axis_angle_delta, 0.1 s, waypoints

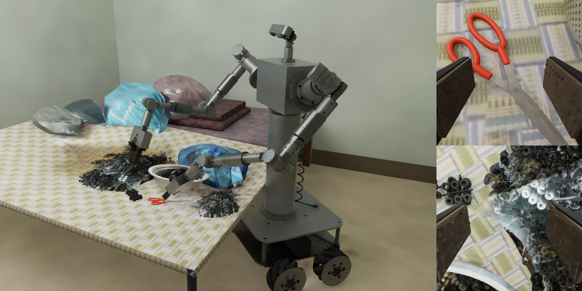R 671 -284 151, 39 9 -92, 22 -98 0, 61. L 544 -32 42, 42 -53 -74, -80 -60 -3, 54. Camera 890 1615 902, -32 -88 -34, -94 34 0

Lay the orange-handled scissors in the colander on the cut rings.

right position: -0.2 0.3 -0.2; rotation: 0.12 0.46 0.88 0.4; gripper: 6.0
left position: 0.0 0.0 -0.3; rotation: 0.91 0.41 0.05 0.1; gripper: 5.4
